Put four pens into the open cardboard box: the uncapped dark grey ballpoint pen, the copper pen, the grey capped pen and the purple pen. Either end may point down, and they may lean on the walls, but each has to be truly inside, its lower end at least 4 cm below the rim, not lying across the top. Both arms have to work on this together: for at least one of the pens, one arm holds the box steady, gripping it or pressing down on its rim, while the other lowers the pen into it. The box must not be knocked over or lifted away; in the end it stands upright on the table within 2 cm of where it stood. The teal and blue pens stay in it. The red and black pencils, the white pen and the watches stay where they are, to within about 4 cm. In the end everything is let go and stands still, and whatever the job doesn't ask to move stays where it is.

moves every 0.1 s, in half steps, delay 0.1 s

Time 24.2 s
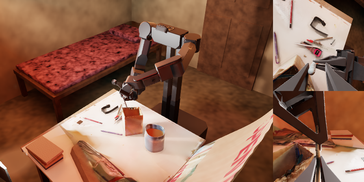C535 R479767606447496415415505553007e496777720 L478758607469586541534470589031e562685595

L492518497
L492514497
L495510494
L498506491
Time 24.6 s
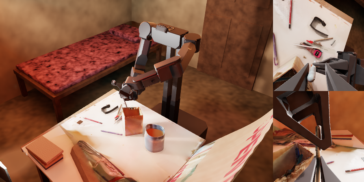C535 R479767606447496415415505553007e496777720 L477760608469586541534469589031e560687596

L498504491496498498469
L498504491496498498469
L499502496497500500482
L500502500497500500492
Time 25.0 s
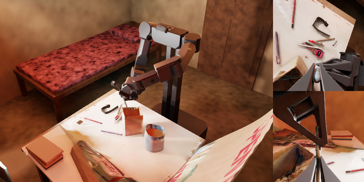C535 R480766606447495415415505553007e496777720 L477760606468586539532471590009e560687596

L500502500497500500492
L501500501499502499492
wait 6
R500500503500500500520
R500500503500500500520
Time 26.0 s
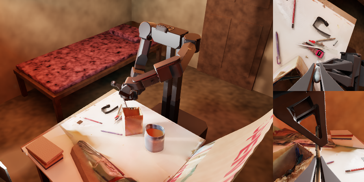C535 R480767606447496415415506553008e496777720 L477761606469587539532471590009e560687596

R504500507500500500516
R506498513
R522492537 L499498496
R535494560 L499498496
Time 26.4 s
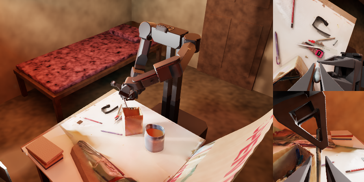C535 R480766608446495416416506553025e496777721 L477761607469587539533471590009e560687596

R541498557 L499498496
R521504535509496495500 L484478491494492505492
R502512517517494492500 L468462483488484511492
R491512516522494494500 L452470479484484515492
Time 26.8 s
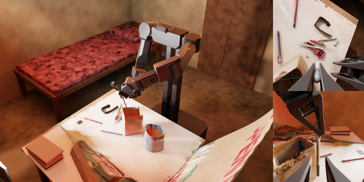C535 R485768616447503415415506553025e497779729 L475761605467587535529474592009e559686596

R486514515523494496500 L439486474482486516492
R491504511519494497500 L439504480487486512492
R491506511519494494500 L438518475485484511492e465528515
R491510511522492494500 L442536466484480512492e468540515
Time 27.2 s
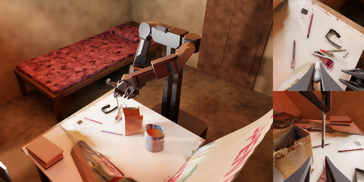C535 R482773619451521416414502551025e492778731 L464757601456587520522488597009e555684599

R489510512520492495500 L445540472491480514492
R487510512520494495500 L452546476485482513492
R491514514523494493500 L453550472482480513492
R491512511520494493500 L464560478487482509492
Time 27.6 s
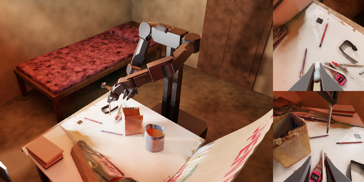C535 R480778622456538419412499547025e486775732 L453764595444583504509501600009e549691602

R488512511519494494500 L480574483487482509492
R488516514523492493500 L492580483484480512492
R485512513522494494500 L505580488485484508492
R479512513524494494500 L507572505493494501492e497558508
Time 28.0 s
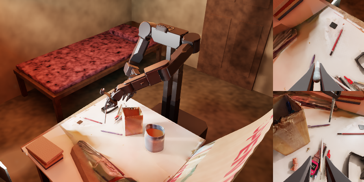C535 R479782624463554425410497543025e481773732 L448776589437577487493512599009e545700605

R484522515532492490500 L499560514e494550511
R474524518535494491500 L495546510505498503492
R472528520535494491500 L497534494
R471534521535494491500 L498516489
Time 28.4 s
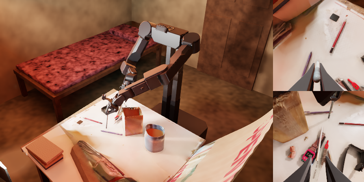C535 R477787627473573437407497536025e475768731 L449787592437577485494514599009e544708607

R469536522537494491500 L500514494
R466536519537494491500 L503512500
R468534518537494491500 L503512500
R469538522537496491500 L503512500
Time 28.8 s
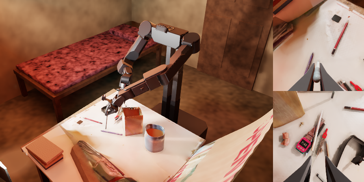C535 R474793631484588456404497529025e469763728 L449787590437576484493514599009e543709608

R470540524537496491500 L503512500
R472538523536496492500 L504512502
R474532518532496493500e463456474 L504512502
R479526513524496494500e465454475 L504510502
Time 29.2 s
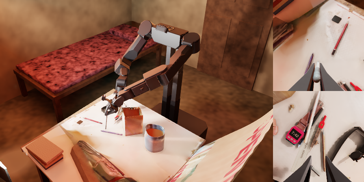C535 R472800635497598480403501523025e464758723 L448787590436575484492514599009e543709608

R475516511515498502500 L504508502
R481516515513500499500 L504508502
R491518514516498497500e480470486 L504508502
R487518512517498498500e474462480 L504508502
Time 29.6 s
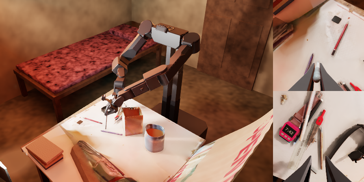C535 R471803637501599490402503521025e460752720 L448787590436575484492514599009e543709608

R474512510515496502500 L504506502
R479516513516500499500 L504508502
R486518515514500498500e484470485 L504508502
R493510507507500499500e485472486 L504508502
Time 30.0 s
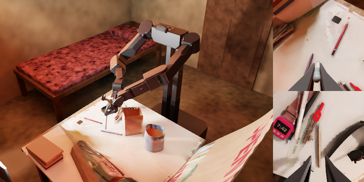C535 R470806639504600499402504519025e457748717 L448787590436575484492514599009e543709608

R480498502504500507500 L504506502
R486502505 L504508502
R490502504 L504508502
R491500502 L504508502
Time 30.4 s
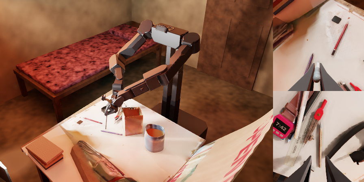C535 R469806638502600500402502518025e456745715 L448787590436575484492514599009e543709608

R491500502 L504508502
R493500501 L504508502
R496500501 L504508502
L504506502
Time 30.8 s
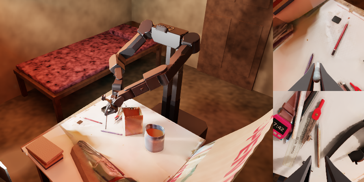C535 R468806639501600500402501519025e456745715 L448787590436575484492514599009e543709608

L504508502
L504506502
L504508502
L504508502
L504504496
L505500490
L500500473499496499492
Re482470492 L492500456500492500492
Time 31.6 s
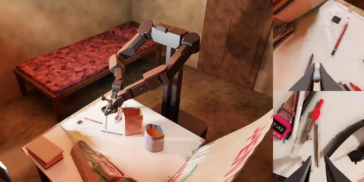C535 R468806639501600500402501519025e455744715 L448787590436575485493513599009e543709608

Re479462489 L490500444499488501492
R491496502501496504500 L492500440497486503492
R506502500 L496500442500486503492
R508504500 L500500441500486503492
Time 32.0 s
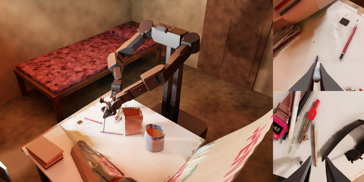C535 R466805639499600501402499519025e453740714 L446787582436575482488514598009e539711612

R508504500e486468488 L505500442500486503492
R506502500e484462485 L510500445500486503492
R490496501501496507500 L511500458499488501492
R495494497 L510500472499494501492
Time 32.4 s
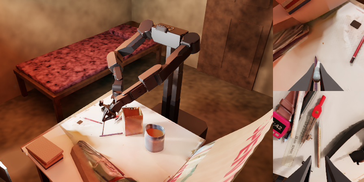C535 R468807639500600501402500518025e452737712 L446787574436573477482515597009e535713616

L503500489
Re492480494 L502500493
Re491474490 L500486503
R493498501 L501472507
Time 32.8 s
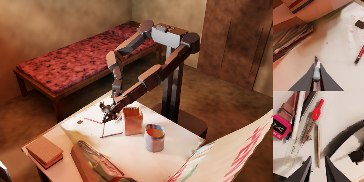C535 R467805638500600500402500519025e451736712 L447787570437573473478516596009e536713615

R500502503 L498444513
R504506504 L496416501
R503504503e493478490 L500430494499496496492
R503502503e492474488 L508452490498492489492e515472481
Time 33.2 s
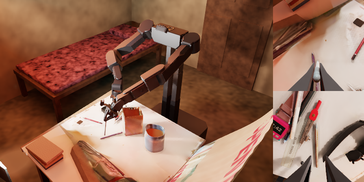C535 R467806639501600500402501519025e451734711 L449784573440576475479516596009e540710611

R493520501 L517482498498490480492e506486492
R499542501 L520490498500488482492
R505558509501500499500 L516492497499490484492
R505554514 L514490498497490481492
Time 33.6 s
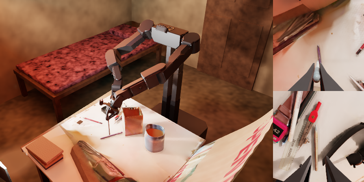C535 R466810639499600498402500519025e450733710 L454783571456584469473521594009e540707610

R511538506 L514488498495488480492
R508526500 L507486502495492483492
R508520500 L497482500496496493492
R508518503 L501482489495494494492
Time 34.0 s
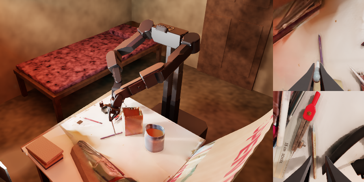C535 R466814640499600499402500519025e452735711 L458786573469589466470525592009e538707612

R508516500 L506484486495494491492
R510516499 L505482488495494491492
R508518500 L503482492496494490492
R508518500 L503482489496492490492
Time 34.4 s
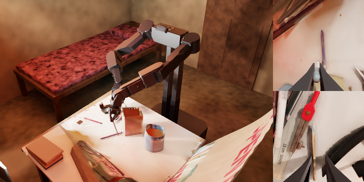C535 R466815640499600499402500519025e452735710 L461786572478591464469528591009e536707614

R508518500e502494487 L499478487495494494492
R510516502501502499475e502494487 L496480490
R500500500500500500475 L500500500500500500492
R500500500500500500488
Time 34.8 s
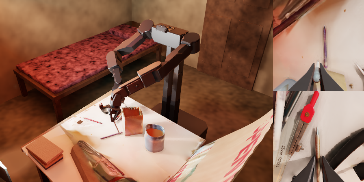C535 R466816640499600498402499519009e452735710 L462786572483591462467531589009e534707616

R497500500500500503495
R500502500500500500495 L496486493
R503502500500500500495 L493480490
L496484493
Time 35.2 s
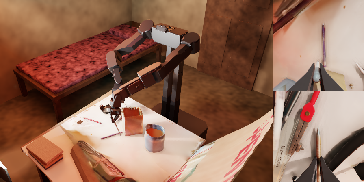C535 R466816640499600498402499519006e452735709 L463789573484592463468530590009e535708616

L497488494
L496488496
L497492497
hold
hold
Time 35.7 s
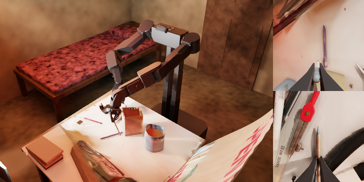C535 R466816640498600498402498518006e452734709 L462787572484591463467531589009e534708616

hold
L499504499
L497508500
L499516499
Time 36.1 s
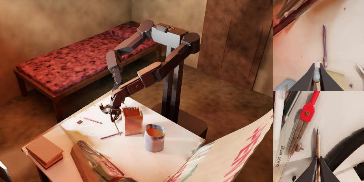C535 R466816640498600498402499518006e452734709 L462787571484591462467531589009e534708616

L498524504
L498522507
L502522509
L493516531502510496492
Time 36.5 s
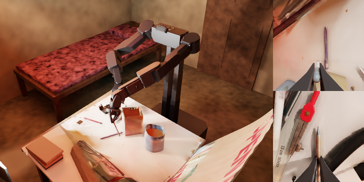C535 R466816640498600498402499518006e452734709 L462788571483591462467531589009e533708617

L484512554505522493492
L476512572506532492492
L473512575505534490492
L475502562500528500492
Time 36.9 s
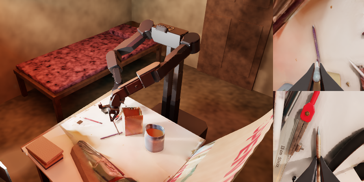C535 R466816640498600498402499518006e452734709 L459791580482593468483529594009e533708617

L472500565500524508492e515500484
L478500568502524514492
L487500552505514520492
L491502541502514520492
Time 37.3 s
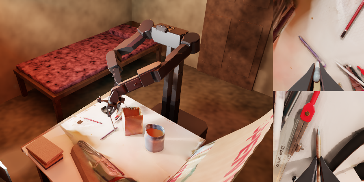C535 R466816640498600498402499518006e452734709 L454790590470590469493530595009e535708615

L483500544502516520492
L482502540502514520492
L484502527500514521492
L494506514501508513492
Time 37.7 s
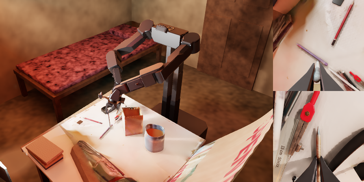C535 R466816640498600498402499518006e452734709 L449787596455584471498531595009e538708612

L505514509
L502510509
L501508507
L505494506
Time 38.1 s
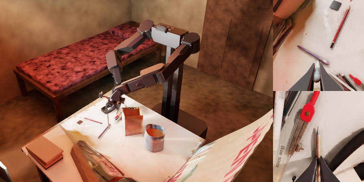C535 R466816640498600498402499518006e452734709 L449788596451583472499531595009e539708611

L510480505
L510454505e527484473
L503430497e528472472
R500494500 L495414497505496503492
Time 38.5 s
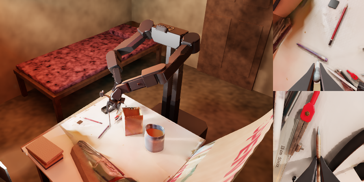C535 R466816640498600498402499518006e452734709 L451784597453584473499531595009e541707609

R500488500 L496418501507492502492
R500480497 L498420504508492500492
R499472496 L504422504508492500492
R496472498 L503426497507492502492
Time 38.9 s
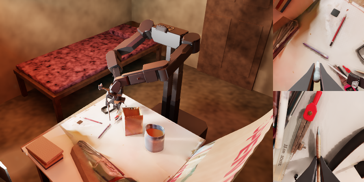C535 R466814640498600499402499518006e451733709 L451770597456585473494527596009e544699606

R496456498 L510412496508490500492e527470479
R497438500 L516400494510486499492e529466479
R502434485497502500495 L517398492511488503492
R508444476e491462484 L522408491508490503492
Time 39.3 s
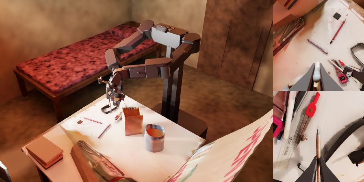C535 R466807641498600500402498519006e449730710 L453754596460588475486522597009e548692603

R514456474497504500495e497466476 L527426492507492502492
R516446467496504504495 L543444491508492500492
R530442465499504501495 L556452485508490500492
R532444463497502500495 L559460482507492499492
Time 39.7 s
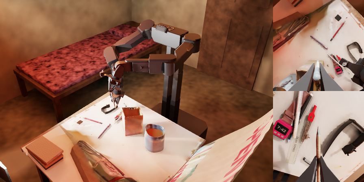C535 R466798637497600500403497525006e448724706 L460741594463590476479517596009e554685599

R529438458497502500495 L562478482506492500492
R528434462499506501495e508446455 L565494485507492502492e564514469
R526434458497506503495e508438452 L569506490510494499492e565520471
R522430456497502505495 L569516484506496500492
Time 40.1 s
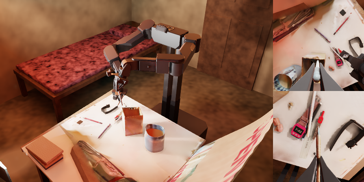C535 R471788631498600501405497531006e450718700 L472737590465591477472513595009e565684594

R527440465499504501495 L569530487
R524448467499504501495 L563530489
R517460474e512448468 L543522491503500500492
R514462477499502501495e513442470 L536512495
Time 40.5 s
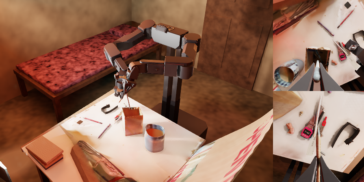C535 R476778625497600501406497534006e452709693 L484740586466592479471511595009e577686590

R500462482500504508495 L534508496
R511470479 L537506494
R514478482 L533506492
R508478485500502500495e512460481 L524506497
